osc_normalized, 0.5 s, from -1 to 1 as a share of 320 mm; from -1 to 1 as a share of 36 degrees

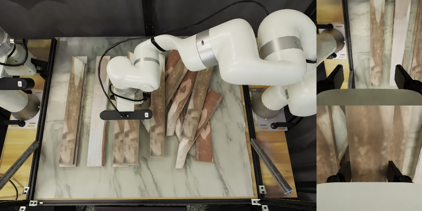R -15 49 91, 1 -1 -100, -1 100 -1, 61. L -1 350 299, 0 0 -100, 0 -100 0, 88. Camera -343 -59 954, 34 0 -94, -1 -100 -1

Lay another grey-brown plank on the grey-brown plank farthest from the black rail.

[0.016, 0.108, -0.063, 0.000, 0.000, 0.001, -0.12, 0.000, 0.000, 0.000, 0.000, 0.000, 0.000, -1.00]
